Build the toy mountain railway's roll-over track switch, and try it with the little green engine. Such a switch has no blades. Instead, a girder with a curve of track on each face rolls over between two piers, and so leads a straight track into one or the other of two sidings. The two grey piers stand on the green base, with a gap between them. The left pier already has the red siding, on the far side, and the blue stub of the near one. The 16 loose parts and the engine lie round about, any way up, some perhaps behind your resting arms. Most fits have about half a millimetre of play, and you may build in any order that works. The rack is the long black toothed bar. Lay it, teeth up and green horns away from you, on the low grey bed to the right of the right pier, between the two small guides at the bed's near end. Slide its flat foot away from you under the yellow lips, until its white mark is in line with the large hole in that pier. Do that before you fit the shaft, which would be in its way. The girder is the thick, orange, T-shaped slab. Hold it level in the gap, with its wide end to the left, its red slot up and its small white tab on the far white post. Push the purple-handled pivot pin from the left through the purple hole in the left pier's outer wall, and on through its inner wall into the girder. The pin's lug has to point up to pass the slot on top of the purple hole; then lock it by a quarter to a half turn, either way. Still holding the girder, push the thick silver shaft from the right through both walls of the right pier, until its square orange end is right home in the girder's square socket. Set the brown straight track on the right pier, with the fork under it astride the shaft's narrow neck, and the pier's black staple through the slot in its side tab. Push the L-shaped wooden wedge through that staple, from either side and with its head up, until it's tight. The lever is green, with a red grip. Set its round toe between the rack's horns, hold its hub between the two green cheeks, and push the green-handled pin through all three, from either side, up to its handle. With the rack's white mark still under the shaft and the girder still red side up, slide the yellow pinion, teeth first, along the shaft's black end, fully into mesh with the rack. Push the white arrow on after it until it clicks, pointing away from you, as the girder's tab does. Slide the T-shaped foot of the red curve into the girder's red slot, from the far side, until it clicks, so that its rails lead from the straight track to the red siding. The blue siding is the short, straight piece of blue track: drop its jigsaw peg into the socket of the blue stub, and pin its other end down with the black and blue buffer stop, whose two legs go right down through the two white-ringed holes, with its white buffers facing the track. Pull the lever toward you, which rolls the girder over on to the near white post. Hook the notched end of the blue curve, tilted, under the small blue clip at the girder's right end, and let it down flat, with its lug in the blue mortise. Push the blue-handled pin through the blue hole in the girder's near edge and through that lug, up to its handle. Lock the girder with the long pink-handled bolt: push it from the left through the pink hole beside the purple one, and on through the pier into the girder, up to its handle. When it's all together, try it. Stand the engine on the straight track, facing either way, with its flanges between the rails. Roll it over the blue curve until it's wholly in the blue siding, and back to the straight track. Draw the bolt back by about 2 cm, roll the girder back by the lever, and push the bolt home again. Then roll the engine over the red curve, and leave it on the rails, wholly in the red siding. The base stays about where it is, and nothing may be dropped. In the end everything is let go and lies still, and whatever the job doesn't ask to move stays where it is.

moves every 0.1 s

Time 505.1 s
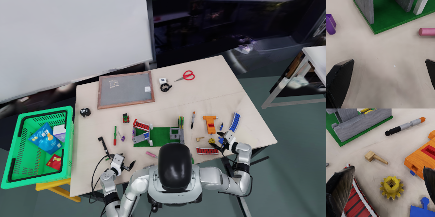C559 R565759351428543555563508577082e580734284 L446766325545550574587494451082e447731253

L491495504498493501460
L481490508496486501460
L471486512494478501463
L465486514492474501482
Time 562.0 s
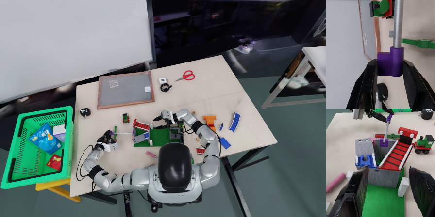C559 R481743365407535486485499599049e548718334 L416758361520540589498592460027e431731288

L512497502502502498490
L512496502502503498490
L512496502503504497490
L512496501503504497490
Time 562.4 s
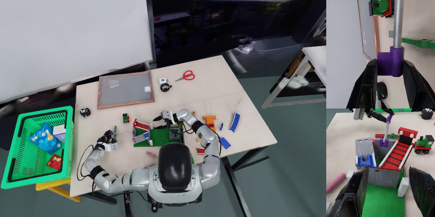C559 R481743365407535486485499599049e548718334 L416758361519541589498591459027e432732287

L511496501503504497490
L511495502503504498490
L511496502503504498490
L509496501502504498490
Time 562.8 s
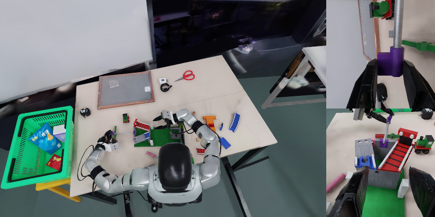C559 R481743365407535486485499599049e548718334 L416758361520540590498591460027e432732287

L508496501502503498490
L507496501502503499490
L506496501502502499490
L505497501
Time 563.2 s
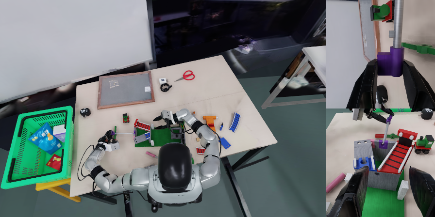C559 R481743365407535486485499599049e548718334 L418758361521539589498592460027e432732287

L504497501
L503497501
L502497501
hold
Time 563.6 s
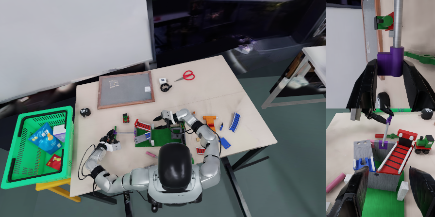C559 R481743365407535486485499599049e548718334 L421757361526537589498593462027e432732287

L491502500499496501490
L491502500499497501490
L497501500502497501490
L504501500506497501490
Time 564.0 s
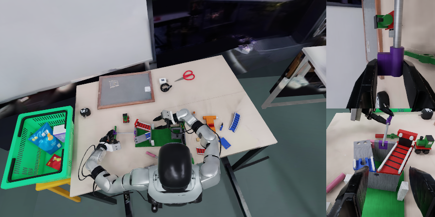C559 R481743365407535486485499599049e548718334 L420757361526536590499593463027e432732287

L511499500509498502490
L516498500511500502490
L516498500511500502490
L517498500511500502490
